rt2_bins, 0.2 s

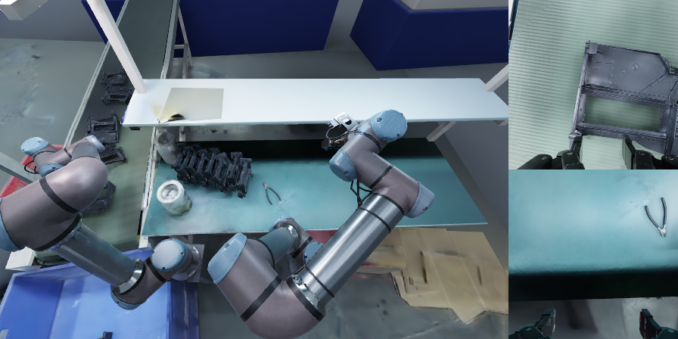R 372 -347 419, 48 -2 -88, 1 100 -1, 88. L 348 803 95, 3 -6 -100, -33 94 -7, 45. Camera -127 -23 1032, 53 -1 -85, 3 -100 2

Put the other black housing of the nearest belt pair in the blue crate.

0 128 128 128 128 128 128 0 126 123 130 127 128 124 123
